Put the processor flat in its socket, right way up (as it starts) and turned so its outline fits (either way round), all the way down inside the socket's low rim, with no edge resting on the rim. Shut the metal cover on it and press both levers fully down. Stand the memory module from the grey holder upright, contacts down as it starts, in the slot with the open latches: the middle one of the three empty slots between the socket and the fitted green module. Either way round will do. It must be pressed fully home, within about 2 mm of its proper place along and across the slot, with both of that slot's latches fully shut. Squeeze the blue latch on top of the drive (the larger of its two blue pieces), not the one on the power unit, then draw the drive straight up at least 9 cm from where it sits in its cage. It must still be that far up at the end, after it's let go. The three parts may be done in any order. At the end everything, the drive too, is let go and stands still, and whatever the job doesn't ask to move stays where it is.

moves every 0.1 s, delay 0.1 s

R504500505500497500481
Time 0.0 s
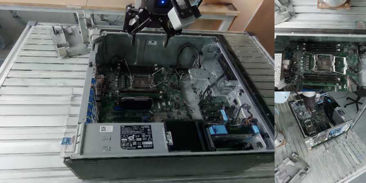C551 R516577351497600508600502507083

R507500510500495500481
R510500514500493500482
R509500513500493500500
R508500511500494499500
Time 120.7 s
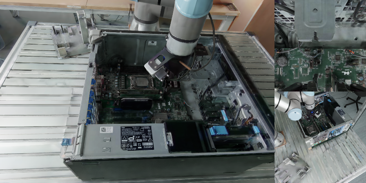C551 R536615344500600500505500400026

R497501500
R497501501
R497501501
R497501501
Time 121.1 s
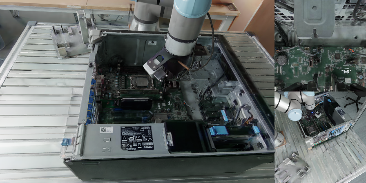C551 R535615344500600500505500400026

R497500500
hold
hold
hold
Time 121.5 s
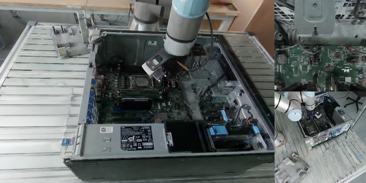C551 R534615344500600500505500400026

hold
R502495501
R505489500
R505488500
R504487498
R503487498
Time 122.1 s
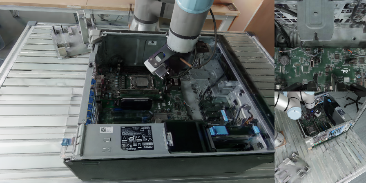C551 R536612344500600501505501400026

R503487497
R503489495499500500506
R503489492499500500506
R504487489499500500505
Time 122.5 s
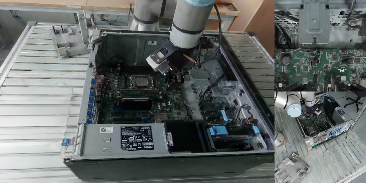C551 R537608342500600500505500400032

R504487489
R504488489
R504489489
R505490488
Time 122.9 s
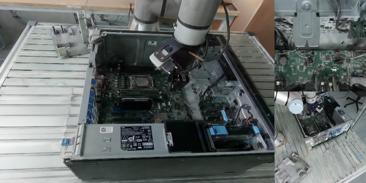C551 R538603338500600499505499400032

R505489488
R505489488
R504489489
R504490489
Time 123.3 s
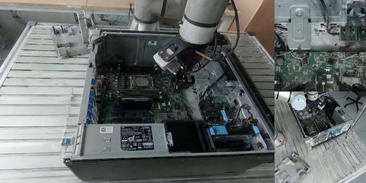C551 R540599334500600499505499400032

R504490488
R505490488
R505489488
R505489489
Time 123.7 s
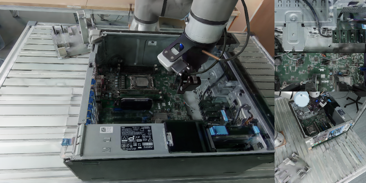C551 R541595330500600499505499400032

R504489488
R505490488
R504490488
R504492491
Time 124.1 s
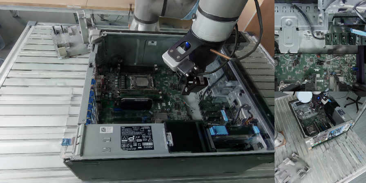C551 R542591326500600499505499400032

R503492491
R504492490
R504490488
R505490488
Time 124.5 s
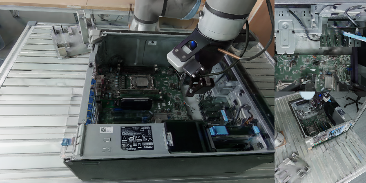C551 R544588322500600499505499400032

R505489488
R505490488
R504490488
R503493492
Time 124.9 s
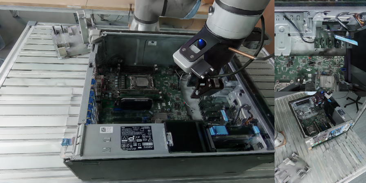C551 R545584318500600499505499400032

R503493491
R504493490
R505490487
R505490488
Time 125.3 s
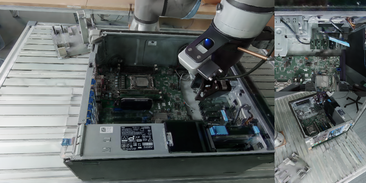C551 R546582315500600499505499400032

R504491488
R504494487
R505495486
R505495485
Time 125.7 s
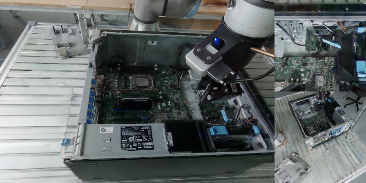C551 R547579310500600499505499400032

R505495485
R503497489
R504499489
R504500488
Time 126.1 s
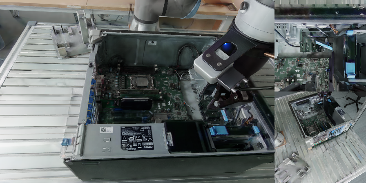C551 R549577305500600499505499400032

R505500484
R505500484
R505500485
R503500490
